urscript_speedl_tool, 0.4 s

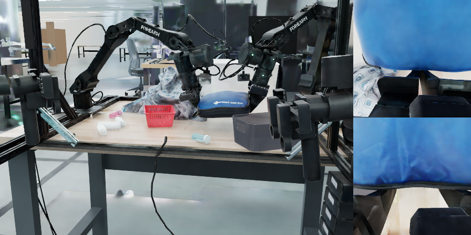R 264 237 1199, -28 96 6, 19 -1 98, 80. L 77 237 1226, 33 92 19, -22 27 -94, 0. Camera 316, 0 22 97, 100 0 0

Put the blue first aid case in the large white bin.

speedl(in_tool([0.049, 0.033, -0.233, 0.00, 0.04, -0.01]), a=5) # right
rq_move(0) # right
speedl(in_tool([0.092, -0.094, -0.200, -0.18, 0.42, -0.09]), a=5) # left
rq_move(255) # left
